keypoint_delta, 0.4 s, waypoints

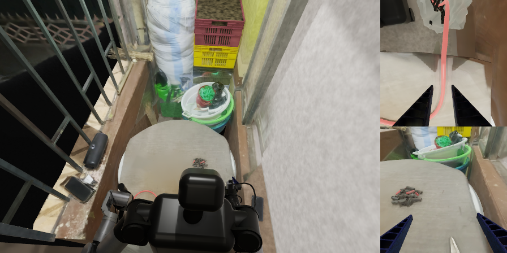R 252 1273 467, -10 28 96, 99 0 11, 103. L -372 1342 295, -7 100 0, -98 -7 18, 32. Camera 1384, 1 82 57, 100 -2 0

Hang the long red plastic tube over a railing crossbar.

L498530499505500499496499500
